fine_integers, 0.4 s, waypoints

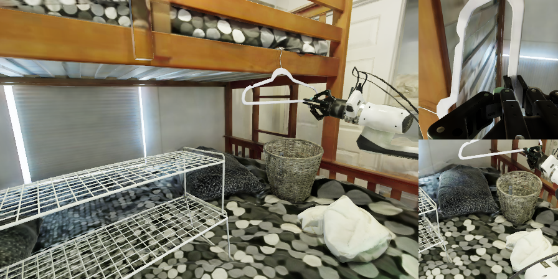R 648 -312 508, 96 17 20, 21 0 -98, 11. Camera 75 526 545, 84 -49 -21, -51 -86 -2
64827,-31242,50838,-11466,9252,-11921,1070

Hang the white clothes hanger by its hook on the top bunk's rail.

66396,-29468,50507,-10994,8545,-11604,26
